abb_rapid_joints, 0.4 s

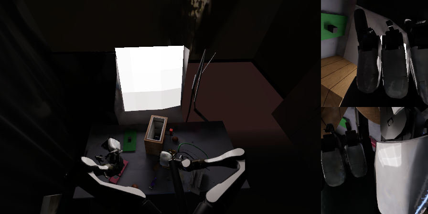R joints -34 -69 35 -104 -22 -8, 326 0 82, 24 -9 -97, -35 -94 0, 40, tips 17 102 74, 18 37 80, 19 75 9, 38 72 0, 53 70 -9. L joints 65 -21 28 -60 -62 132, 337 427 202, 22 35 -91, 97 -1 23, 64, tips 26 -118 71, 27 -29 75, 21 -77 4, 37 -74 -6, 52 -73 -17. Camera -126 69 1165, 67 -1 -74, 0 -100 1
T_ROB_R: MoveAbsJ [-34.1,-68.6,35.0,-104.3,-22.5,-8.4], vmax, fine, tool0;
T_ROB_R: g_MoveTo 39.6;
T_ROB_R: Set_thumb [16.8,102.1,74.4];
T_ROB_R: Set_index [17.7,37.2,80.0];
T_ROB_R: Set_middle [18.9,75.3,9.4];
T_ROB_R: Set_ring [37.6,72.4,-0.4];
T_ROB_R: Set_little [52.9,70.2,-8.6];
T_ROB_L: MoveAbsJ [64.5,-21.3,27.7,-59.7,-61.8,132.1], vmax, fine, tool0;
T_ROB_L: g_MoveTo 63.8;
T_ROB_L: Set_thumb [25.9,-118.2,71.3];
T_ROB_L: Set_index [26.7,-29.0,75.2];
T_ROB_L: Set_middle [21.0,-76.8,3.7];
T_ROB_L: Set_ring [37.2,-74.0,-6.2];
T_ROB_L: Set_little [52.4,-72.9,-17.3];

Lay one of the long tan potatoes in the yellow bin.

T_ROB_R: MoveAbsJ [-37.8,-71.3,38.4,-114.9,-22.6,0.4], vmax, fine, tool0;
T_ROB_R: g_MoveTo 0.0;
T_ROB_L: g_MoveTo 60.7;
T_ROB_L: Set_thumb [25.9,-118.4,71.3];
T_ROB_L: Set_index [26.7,-28.9,75.2];
